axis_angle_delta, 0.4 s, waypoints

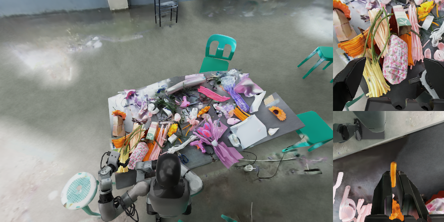R 99 178 42, -8 -4 -100, 3 100 -4, 6. L 152 288 256, 75 -27 -60, -32 -95 3, 82. Camera -109 14 1199, 54 3 -84, 6 -100 0

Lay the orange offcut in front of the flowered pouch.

right position: -1.3 1.3 -1.1; rotation: 0.25 0.19 -0.95 6.5; gripper: 0.0
